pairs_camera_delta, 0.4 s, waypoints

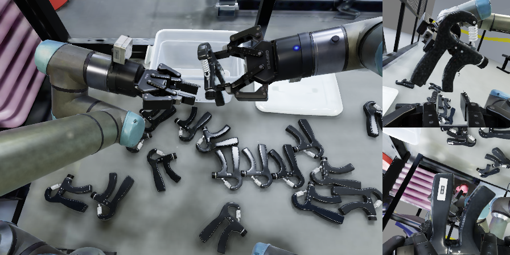R 47 -110 466, -93 10 35, 6 99 -14, 61. L -1 -72 510, 97 25 2, -17 71 -68, 35. Camera 765, -2 -48 -88

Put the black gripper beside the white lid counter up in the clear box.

R: position x=+12 y=-30 z=+69 rotation rx=-12.6 ry=+13.6 rz=-14.8 grip=-40 | L: position x=-1 y=+0 z=+0 rotation rx=-0.1 ry=+0.1 rz=+0.0
